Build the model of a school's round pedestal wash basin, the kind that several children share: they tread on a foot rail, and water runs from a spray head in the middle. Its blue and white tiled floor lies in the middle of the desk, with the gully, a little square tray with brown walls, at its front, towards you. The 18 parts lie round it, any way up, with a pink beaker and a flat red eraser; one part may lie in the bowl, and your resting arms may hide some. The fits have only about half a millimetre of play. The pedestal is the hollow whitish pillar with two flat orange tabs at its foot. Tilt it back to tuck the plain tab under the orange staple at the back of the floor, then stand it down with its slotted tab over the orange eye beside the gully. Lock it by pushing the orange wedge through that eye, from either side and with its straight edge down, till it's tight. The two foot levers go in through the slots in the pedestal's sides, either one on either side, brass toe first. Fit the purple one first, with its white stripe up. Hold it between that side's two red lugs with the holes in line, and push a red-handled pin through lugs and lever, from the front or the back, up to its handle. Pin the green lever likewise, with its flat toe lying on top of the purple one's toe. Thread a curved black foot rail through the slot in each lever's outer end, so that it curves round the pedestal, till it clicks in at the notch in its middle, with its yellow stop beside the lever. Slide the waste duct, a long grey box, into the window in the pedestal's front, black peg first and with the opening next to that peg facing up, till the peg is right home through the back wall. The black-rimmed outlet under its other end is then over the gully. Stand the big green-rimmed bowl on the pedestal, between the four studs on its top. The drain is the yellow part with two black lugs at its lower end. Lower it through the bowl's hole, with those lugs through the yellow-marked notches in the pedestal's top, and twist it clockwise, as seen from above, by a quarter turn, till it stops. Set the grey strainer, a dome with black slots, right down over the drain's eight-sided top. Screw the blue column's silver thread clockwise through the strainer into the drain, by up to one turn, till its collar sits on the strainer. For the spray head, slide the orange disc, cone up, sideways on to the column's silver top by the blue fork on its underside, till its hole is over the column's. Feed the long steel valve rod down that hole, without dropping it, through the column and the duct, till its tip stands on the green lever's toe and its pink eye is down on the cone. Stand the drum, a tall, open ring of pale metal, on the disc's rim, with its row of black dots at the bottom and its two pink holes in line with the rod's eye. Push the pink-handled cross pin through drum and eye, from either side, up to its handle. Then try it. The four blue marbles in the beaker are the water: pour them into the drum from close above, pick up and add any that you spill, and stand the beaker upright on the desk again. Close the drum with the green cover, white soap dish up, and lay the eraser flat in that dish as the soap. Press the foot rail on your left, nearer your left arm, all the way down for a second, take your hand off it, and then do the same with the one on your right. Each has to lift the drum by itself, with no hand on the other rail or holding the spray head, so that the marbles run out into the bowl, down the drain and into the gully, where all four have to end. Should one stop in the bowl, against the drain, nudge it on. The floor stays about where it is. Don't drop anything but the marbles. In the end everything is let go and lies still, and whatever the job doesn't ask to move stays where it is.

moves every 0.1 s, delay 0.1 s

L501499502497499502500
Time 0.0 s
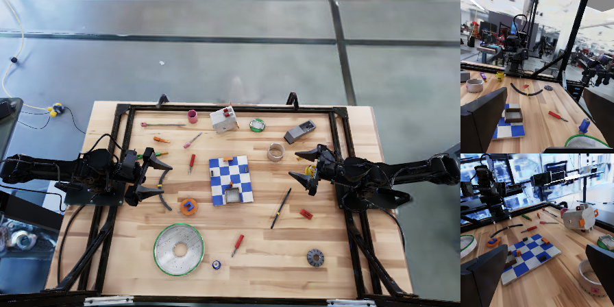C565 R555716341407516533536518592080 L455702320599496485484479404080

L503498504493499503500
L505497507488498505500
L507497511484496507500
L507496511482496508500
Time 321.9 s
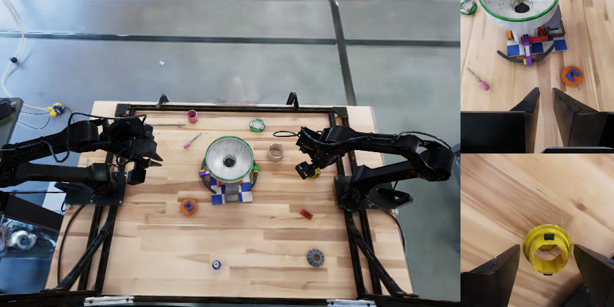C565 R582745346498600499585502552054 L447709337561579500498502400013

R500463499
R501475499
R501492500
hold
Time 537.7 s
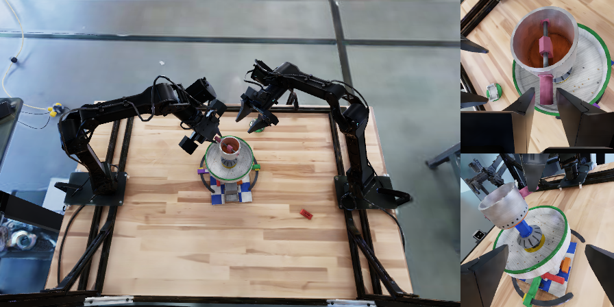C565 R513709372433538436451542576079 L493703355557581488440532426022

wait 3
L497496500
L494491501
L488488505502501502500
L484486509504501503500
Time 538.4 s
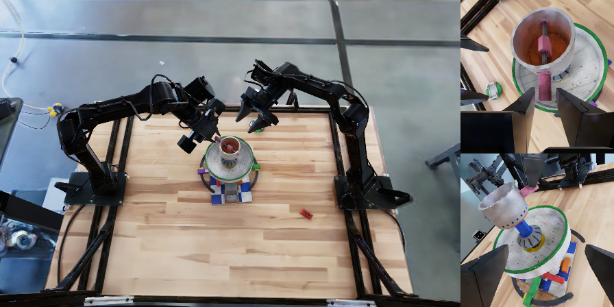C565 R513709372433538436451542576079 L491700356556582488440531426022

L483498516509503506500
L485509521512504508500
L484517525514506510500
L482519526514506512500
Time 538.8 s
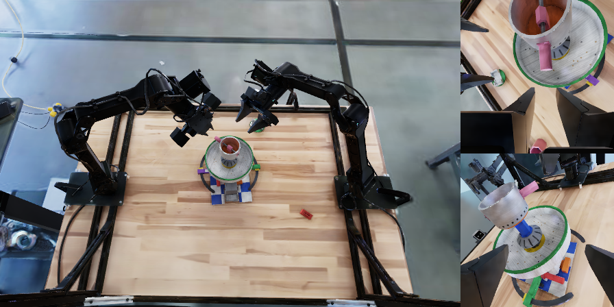C565 R513709372433538436451542576079 L484702364548588498433535435022

L482519525514506513500
L482519524514506513500
L482520523514506513500
L482520522514506514500
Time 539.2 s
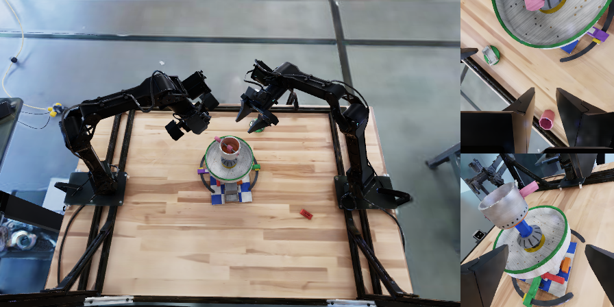C565 R513709372433538436451542576079 L477710373533594512421534448022

L484521521514506514500
L485521521514506514500
L487522521515506514537
L489522521515505513537
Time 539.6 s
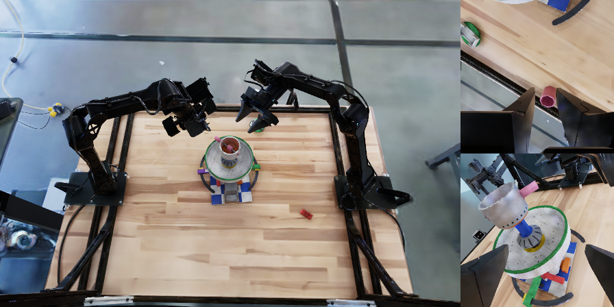C565 R513709372433538436451542576079 L471718382517594529412528462033

L491523521515505513525
L492524520514505513506
L493525519514505513500
L493525518514505512500
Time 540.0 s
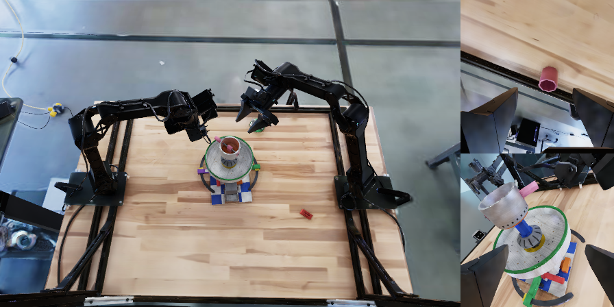C565 R513709372433538436451542576079 L468728390504588547405519473057

L493523516513504511500
L495519513511503510500
L496511508507502506500
L497509506505502505500
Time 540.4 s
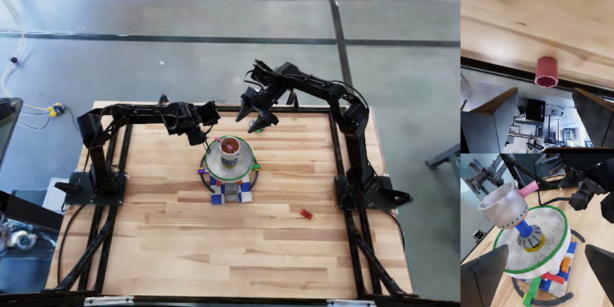C565 R513709372433538436451542576079 L466736395496580560402510480057

L497510506505502505500
L497509505505501504500
L497508504504501504500
L498506503503501503500
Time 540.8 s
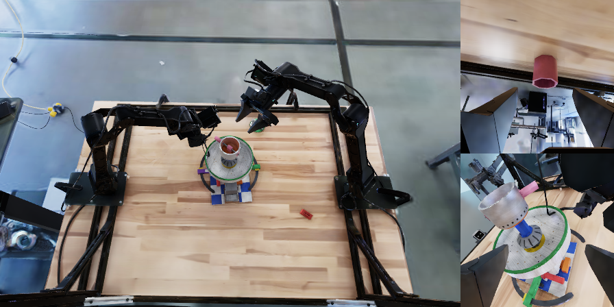C565 R513709372433538436451542576079 L465739397494576565402507483057

L498506503502501503500
L498504503502501502500
L498504502502501502500
L498504502502501502500
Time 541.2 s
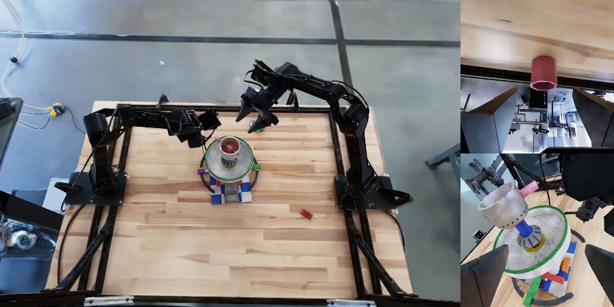C565 R513709372433538436451542576079 L464741398492573567401504485057

L498505502502500503500
L498504502502500503500
L499502501
hold
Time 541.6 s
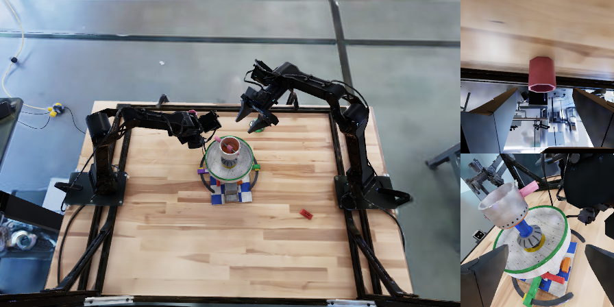C565 R513709371433538436451542576079 L464742398491571569401502485057

hold
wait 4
L500502503
L500505505
L498510510
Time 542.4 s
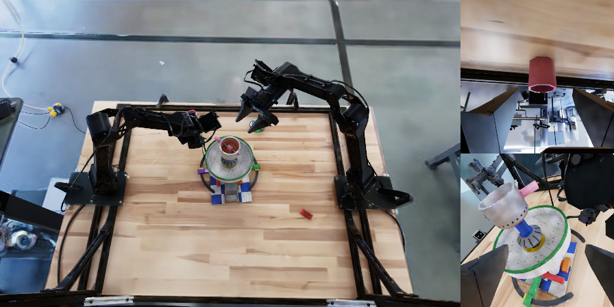C565 R513709371433538436451542576079 L463743399490571569401501485057

L499512512500501500500
L498512512
L498511511
L499510509
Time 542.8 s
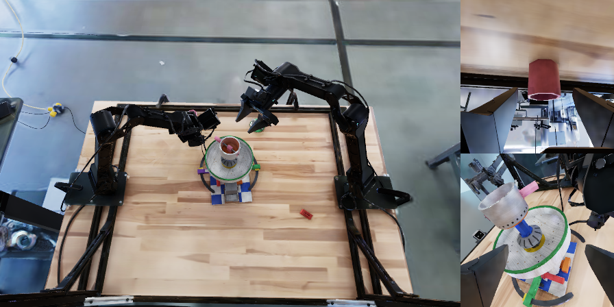C565 R513709372433538436451542576079 L463748404491571570401501486057

L499509509
L500508508
L499508507
L499504504
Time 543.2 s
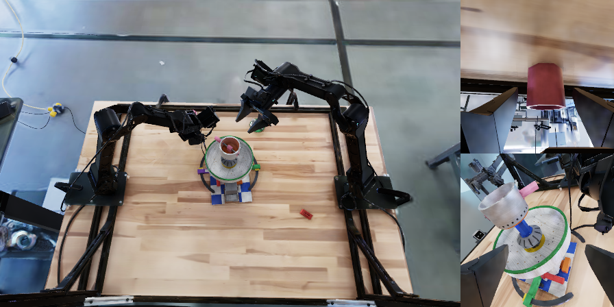C565 R513709372433538436451542576079 L462751407491571570401501486057

L500503503
L499504503
L499503503
L500503503
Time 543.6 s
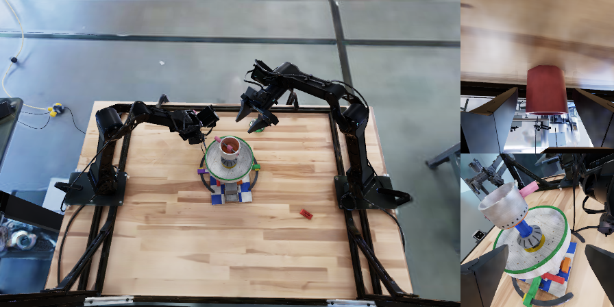C565 R513709372433538436451542576079 L462752409491571570401501486057

L500504504
L499503503
L500502503
L500503503
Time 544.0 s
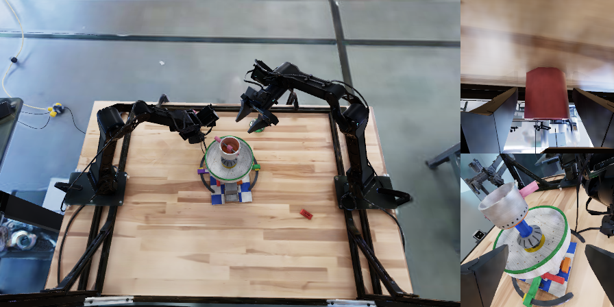C565 R513709372433538436451542576079 L462754410491571569401501486057

L500502502500500500460
L501501501500500500460
L501500500500501500460
L501500500500500499461
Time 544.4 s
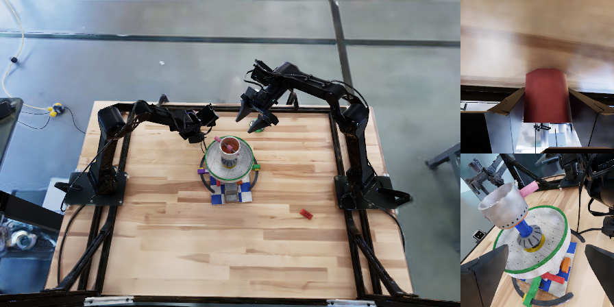C565 R513709371433538436451542576079 L462754410491571569401501486040

L500500500500500500461
L500500500500500500461
hold
hold
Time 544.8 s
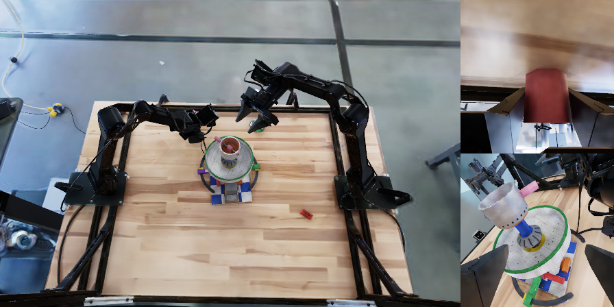C565 R513709372433538436451542576079 L462754410491571570401501486040

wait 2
L499495499
L500489500
L497479497499499500490
L495471495
L487475487497497498490
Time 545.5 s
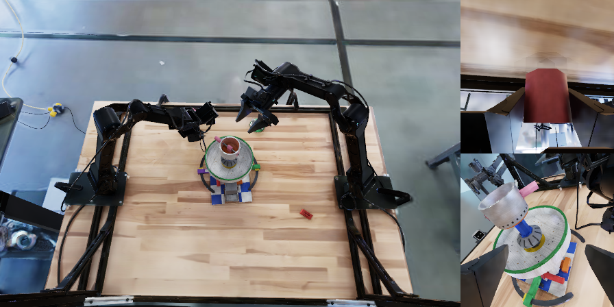C565 R513709372433538436451542576079 L461747409490572569401500485040

L480483481496496496490
L475489476495494496490
L474490476495494496490
L481493481496495497490
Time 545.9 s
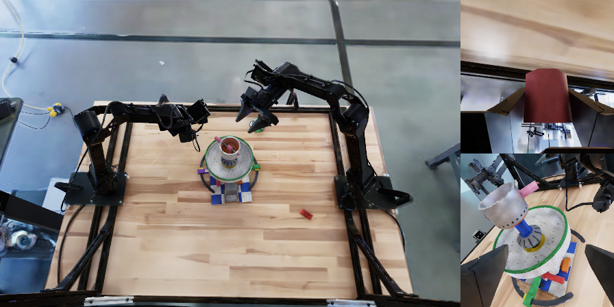C565 R513709372433538436451542576079 L452741401489577563403504478040

L481494481496494497490
L477494478495493496490
L479494480496493496490
L479495479496492496490
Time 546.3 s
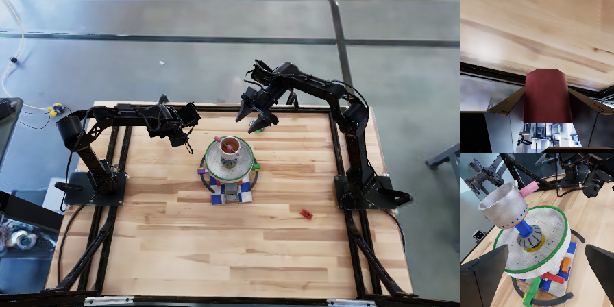C565 R513709372433538436451542576079 L444738393488581557405507469040

L476495476495491495490
L479496478495492495490
L479497478495490495490
L477496476495488494490
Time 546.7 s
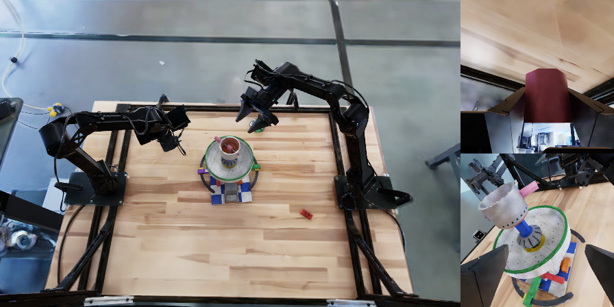C565 R513709372433538436451542576079 L435736385487585551410511458040

L479498478496489495490
L480498478496488494490
L478497475496485493490
L485498482497489495490
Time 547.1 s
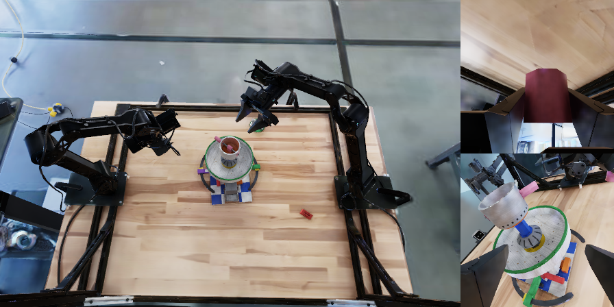C565 R513709372433538436451542576079 L426735375485589542421515441040

L486499483496489495490
L484498479496486494490
L482498476495481493490
L484498477496481493490
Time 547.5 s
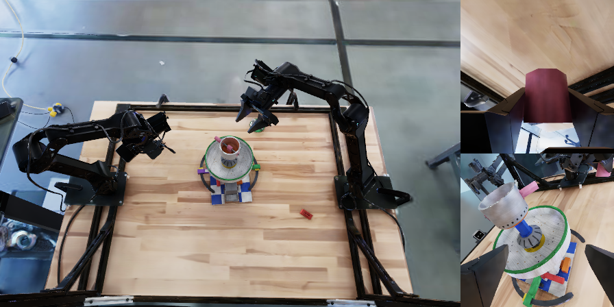C565 R513709372433538436451542576079 L419734367484593534435516426040

L487496480497481493490
L488496481496481493490
L491496482497481493490
L492496483497481494490
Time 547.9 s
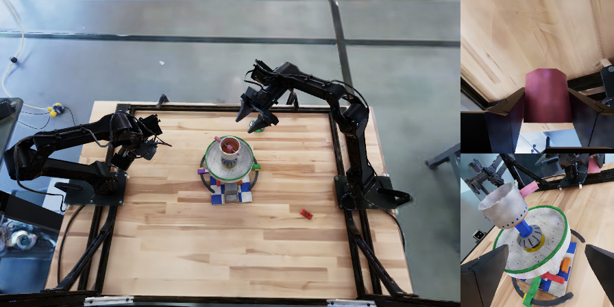C565 R513709372433538436451542576079 L415733360486596525458517411040

L494495485497481495490
L496494486497480494490
L498492487497480494490
L499492489497480494490
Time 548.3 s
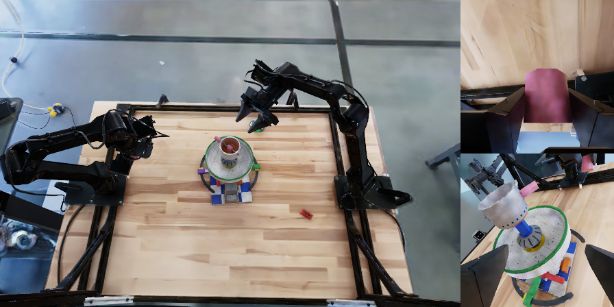C565 R513709372433538436451542576079 L413730354487598517485515402040

L501491490498480494490
L502491491498481495490
L503490491498481495490
L505490492498480495490
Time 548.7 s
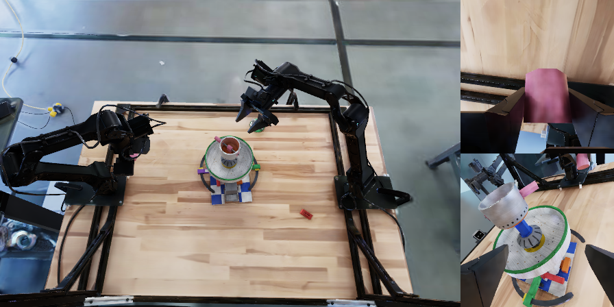C565 R513709372433538436451542576079 L413727351489599511512513402040

L507489494498480495490
L508488495498480495490
L508487496498480495490
L509487496498480495490
